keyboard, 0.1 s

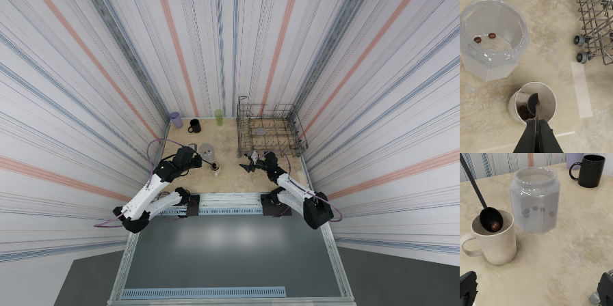R 82 776 388, -87 28 41, 43 1 90, 80. L -178 699 359, 33 71 62, 93 -36 -8, 3. Camera 954, -1 87 49, 100 1 0

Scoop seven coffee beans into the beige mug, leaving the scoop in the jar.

L> d9 s1 j3 x3
